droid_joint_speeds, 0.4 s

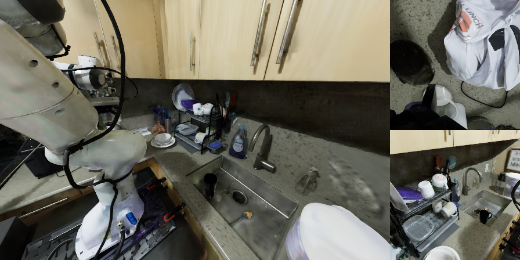R joints 53 -30 28 -147 21 130 -21, 439 -56 329, 20 1 -98, 5 100 2, 83. Camera -402 -12 579, 66 -62 -41, -68 -74 2

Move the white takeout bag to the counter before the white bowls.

[0.00, 0.25, 0.19, 0.19, -0.13, -0.08, 0.28, 0.01]
